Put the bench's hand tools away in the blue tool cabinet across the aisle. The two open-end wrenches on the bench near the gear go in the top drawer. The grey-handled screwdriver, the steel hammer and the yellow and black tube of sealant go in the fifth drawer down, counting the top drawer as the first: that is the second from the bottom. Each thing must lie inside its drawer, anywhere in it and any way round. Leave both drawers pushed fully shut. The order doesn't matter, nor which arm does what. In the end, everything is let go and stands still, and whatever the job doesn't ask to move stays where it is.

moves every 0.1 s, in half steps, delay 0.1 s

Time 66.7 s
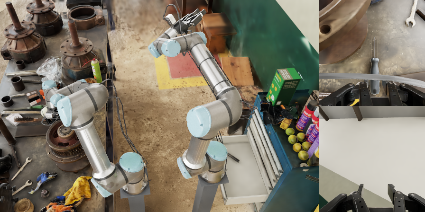C547 R555683581575462554538458418056 L345856528498596474400500507035

L499516490500502500513
L500522488500502500513
L500526486
L500528486
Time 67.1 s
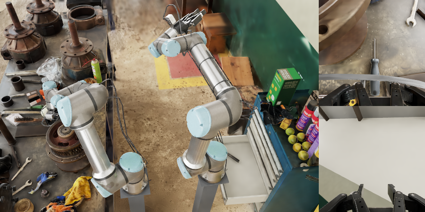C547 R555683581575462554538458418056 L345858527498597474400500507048

L500528486
L500528486
L500522488
L500520488
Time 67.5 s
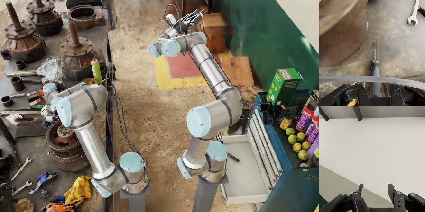C547 R555683581575462554538458418056 L345860525498597474400500507048

L499520490
L499518490
L499518490
L499518490
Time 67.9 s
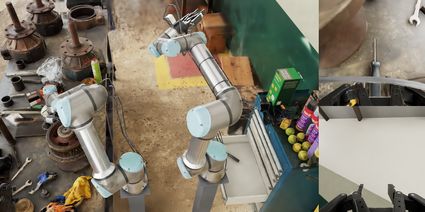C547 R555683581575462554538458418056 L345862524498597474400500507048

L499516490
L499516492
L499514492
L501514494
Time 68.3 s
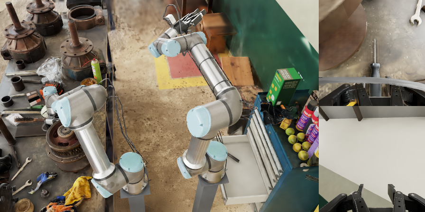C547 R555683581575462554538458418056 L345864523498597474400500507048

L501512494
L501512494
L501512494
L501512494
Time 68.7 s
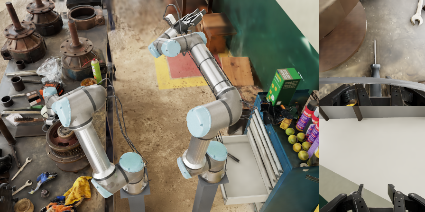C547 R555683581575462554538458418056 L345865523498597474400500507048

L501510494
L501510494
L499510494
L499510494
